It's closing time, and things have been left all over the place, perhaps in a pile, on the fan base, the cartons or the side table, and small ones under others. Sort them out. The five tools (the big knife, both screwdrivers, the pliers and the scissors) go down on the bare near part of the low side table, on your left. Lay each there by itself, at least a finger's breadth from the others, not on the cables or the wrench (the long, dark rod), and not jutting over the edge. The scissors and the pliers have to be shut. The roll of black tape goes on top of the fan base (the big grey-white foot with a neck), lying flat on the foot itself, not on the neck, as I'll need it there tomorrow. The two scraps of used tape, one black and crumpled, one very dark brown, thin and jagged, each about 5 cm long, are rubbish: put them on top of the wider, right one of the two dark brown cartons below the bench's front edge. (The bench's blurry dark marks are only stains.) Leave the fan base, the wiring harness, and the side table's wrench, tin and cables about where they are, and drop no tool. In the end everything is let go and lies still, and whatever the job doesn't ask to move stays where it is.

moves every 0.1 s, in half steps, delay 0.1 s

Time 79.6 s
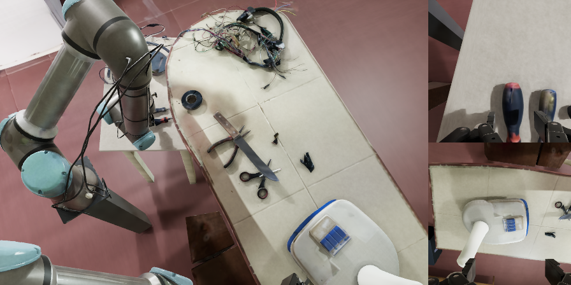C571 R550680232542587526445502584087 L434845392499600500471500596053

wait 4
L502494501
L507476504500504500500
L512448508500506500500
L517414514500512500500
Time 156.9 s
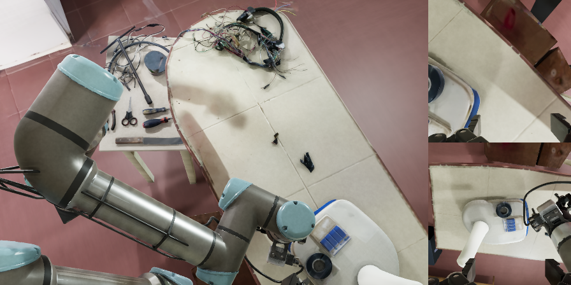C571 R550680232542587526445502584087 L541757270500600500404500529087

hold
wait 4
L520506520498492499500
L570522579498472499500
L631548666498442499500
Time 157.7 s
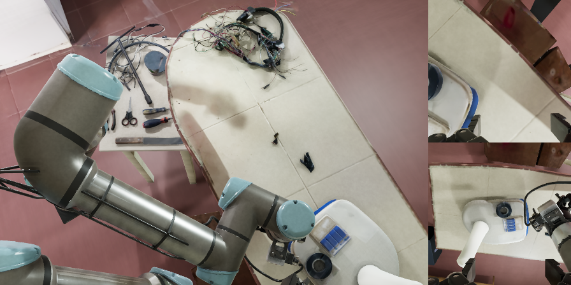C571 R550680232542587526445502584087 L542758272500600500404500527087

L621546655500446500500
L651570730500424500500
L612556683500440500500
L624576745500426500500
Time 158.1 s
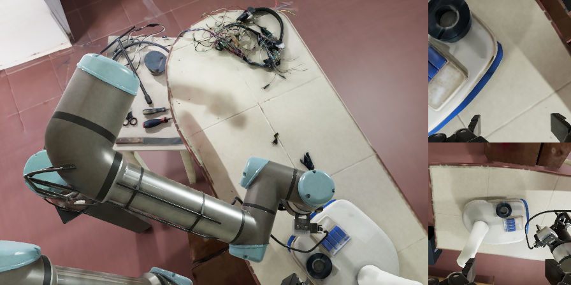C571 R550680232542587526445502584087 L559764293500600500400500501087

L590560692500444500500
L588570724500436500500
L567564701500444500500
L548550653500458500500
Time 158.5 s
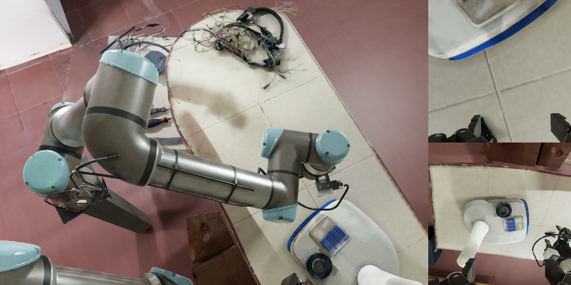C571 R550680232542587526445502584087 L570772319500600500403500475087

L529534602500472500500
L516520556500484500500
L509510527500492500500
L504506512
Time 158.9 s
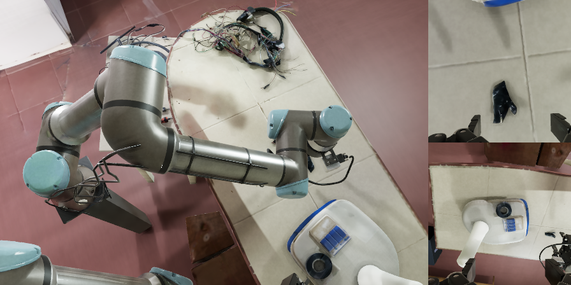C571 R550680232542587526445502584087 L574776331500600500407500464087

L504504505
hold
hold
hold
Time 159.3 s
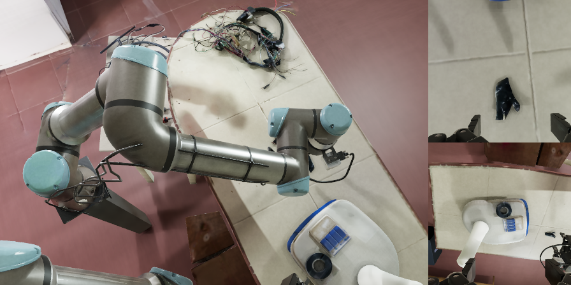C571 R550680232542587526445502584087 L574776332500600500407500463087

hold
hold
L501510498500504500468
L506522499500506500468
L510532499500508500468
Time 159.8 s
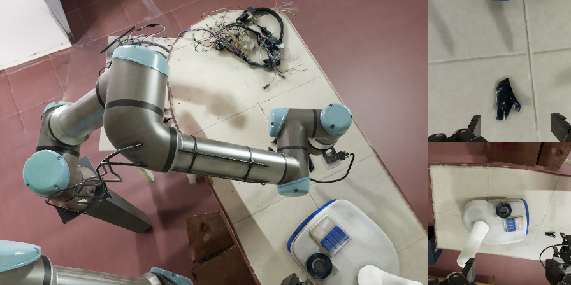C571 R550680232542587526445502584087 L574777332500600500407500464087

L513536499500510500490
L510540499500508500478
L508542498500506500493
L506534499
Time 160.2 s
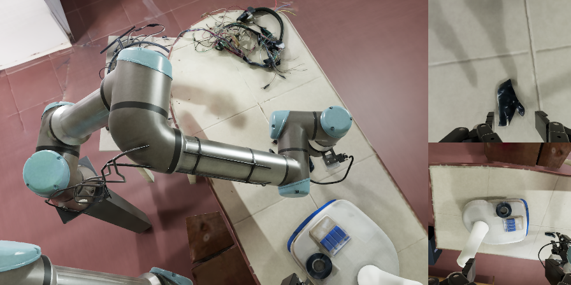C571 R550680232542587526445502584087 L575781332500600500406500467055

L503528499
L501524498
L500518500
L498512499
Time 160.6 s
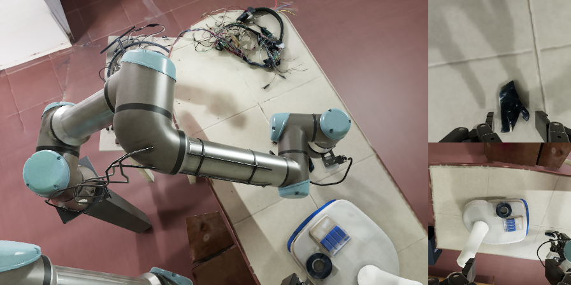C571 R550680232542587526445502584087 L576784332500600500405500468055

L498508499500500500460
L498506499500500500460
L498504499500500500460
hold
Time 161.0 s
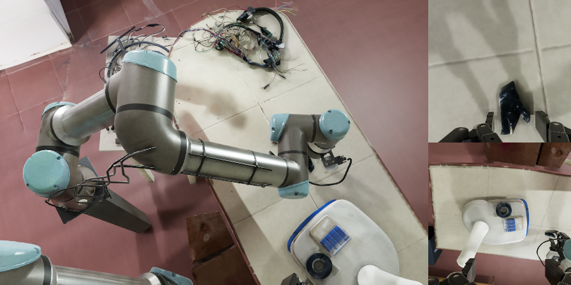C571 R550680232542587526445502584087 L576785332500600500405500468046

L498502499500500500460
L498502499500500500467
L498500499500500500467
L498500499500500500467
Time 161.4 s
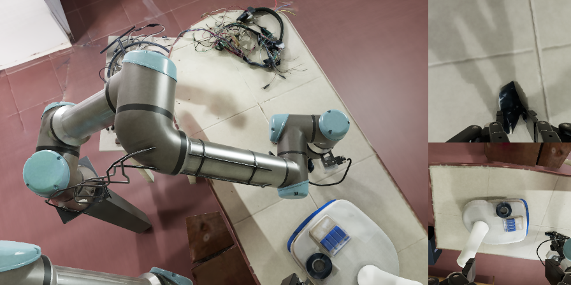C571 R550680232542587526445502584087 L576785332500600500405500468033

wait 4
L498488499
L498476499
L498464499
L500452500
L504444501
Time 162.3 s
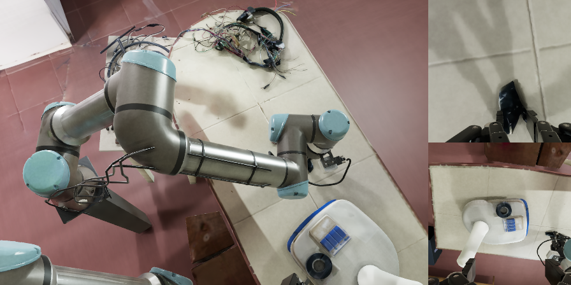C571 R550680232542587526445502584087 L575784332499600500405499468033

L504442501
L504442501
L504444501
L504456501
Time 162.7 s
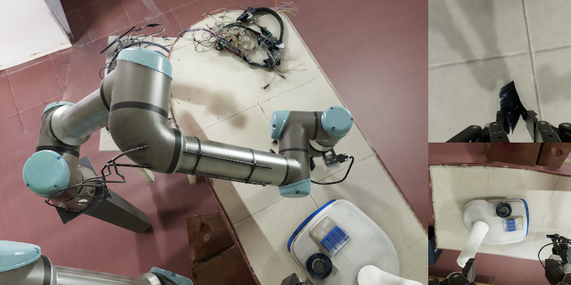C571 R550680232542587526445502584087 L575778332499600500405500468033

L504468501
L504478501
L504484501
L504488501
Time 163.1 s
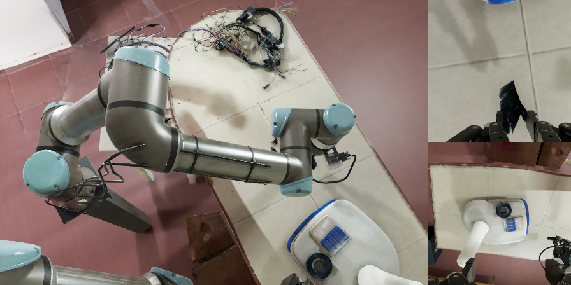C571 R550680232542587526445502584087 L576775332500600500405500468033

L502494501
hold
hold
hold
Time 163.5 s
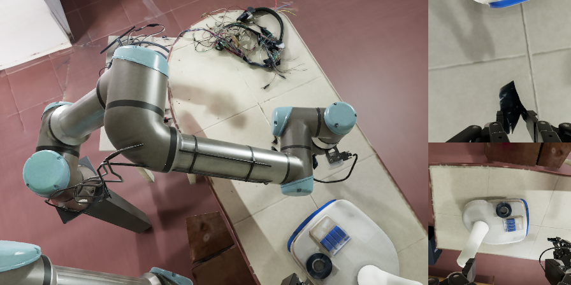C571 R550680232542587526445502584087 L576774332500600500405500468033

hold
L499504502
L497504501
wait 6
L498500492
L492500468497502498490
L480500432493502496490
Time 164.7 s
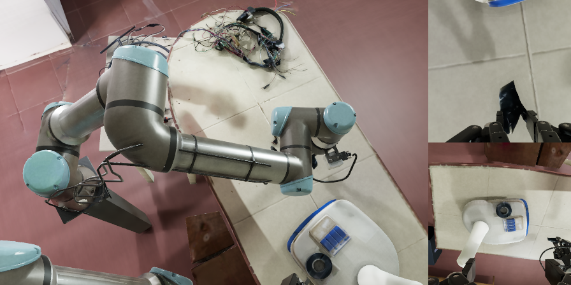C571 R550680232542587526445502584087 L575774332500600500405500468033

L462496387487504491490
L441494345482506488490
L415492308475510486490
L384492282471512486490
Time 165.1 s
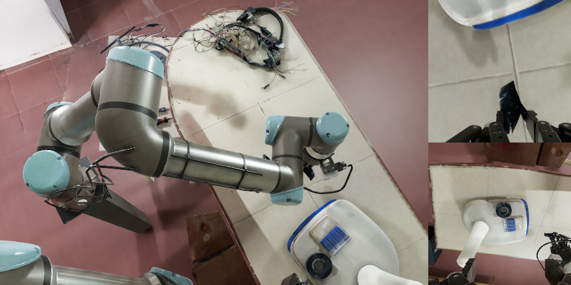C571 R550680232542587526445502584087 L570774317503600494405502470033

L352490265467514485490
L378492318474512488490
L354490317472512489490
L330488318469514489490
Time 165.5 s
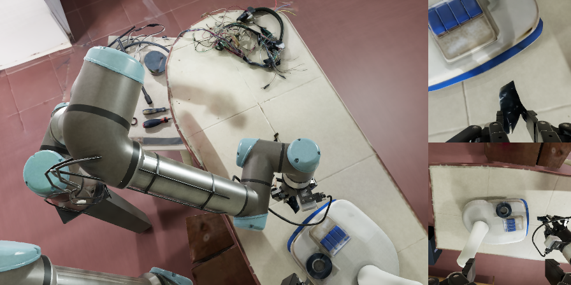C571 R550680232542587526445502584087 L555774292508598482403503474033

L297486313465516492490
L333488353471514493490
L315488363470516495490
L303486377470516495490
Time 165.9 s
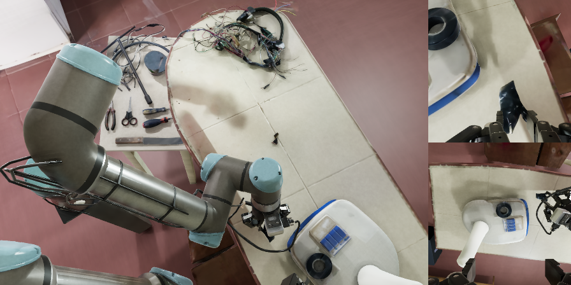C571 R550680232542587526445502584087 L534772272510594469402504480033

L287486383469518496490
L281484396468518498490
L295486415471516500490
L325488436476514501490
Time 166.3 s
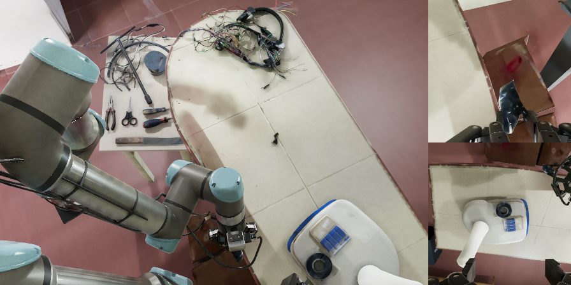C571 R550680232542587526445502584087 L509771258509590456401503486033

L368490457483510501490
L414492475488506500490
L449494486493504500490
L474496493
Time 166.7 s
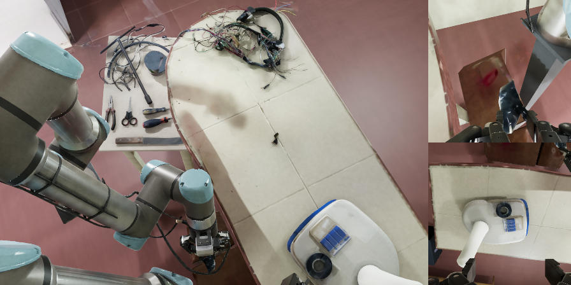C571 R550680232542587526445502584087 L494770253507586450401502490033

L489498495
L495498497
hold
hold
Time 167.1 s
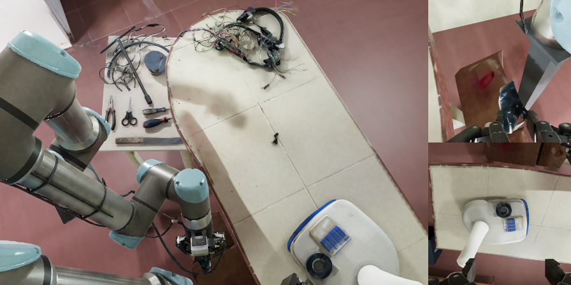C571 R550680232542587526445502584087 L492770253506586449400502490033

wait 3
L504508498
L514528490
L528558480
L541596467498502499490
L546634458
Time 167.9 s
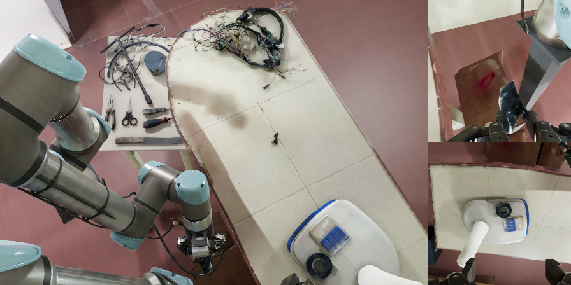C571 R550680232542587526445502584087 L494774251506586449400502491033

L547668454497502498490
L538694456495502497490
L526710460495502497490
L512712470495502497490
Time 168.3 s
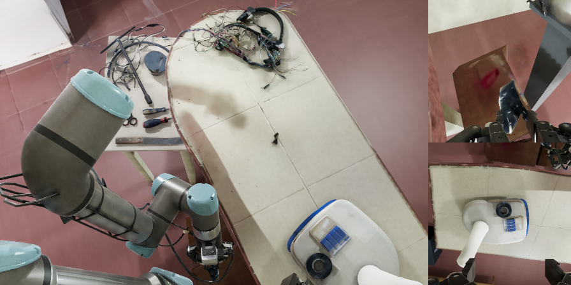C571 R550680232542587526445502584087 L500794245507585447400503491033

L497700479
L488674490496502499490
L484632495
L487588498
